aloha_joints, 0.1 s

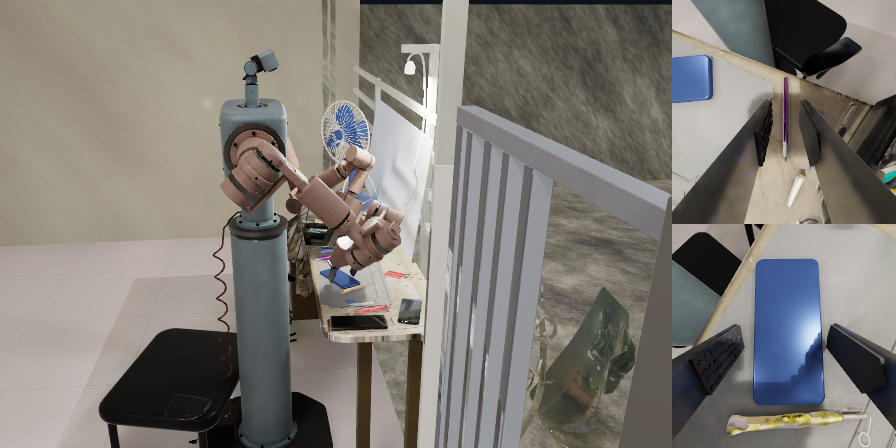R joints -45 89 24 -77 65 77 -54, 271 35 28, -22 46 -86, 90 43 0, 81. L joints -109 -93 120 -108 -45 138 101, 255 251 66, -47 -17 -87, -34 94 0, 25. Camera 1 -1767 875, 13 93 -34, 99 -14 0
[-1.898, -1.628, 2.092, -1.884, -0.782, 2.407, 1.758, 0.31, -0.790, 1.545, 0.416, -1.347, 1.136, 1.349, -0.938, 0.99]

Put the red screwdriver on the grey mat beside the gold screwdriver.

[-1.898, -1.628, 2.092, -1.884, -0.782, 2.407, 1.758, 0.30, -0.746, 1.544, 0.432, -1.405, 1.160, 1.404, -0.877, 0.51]
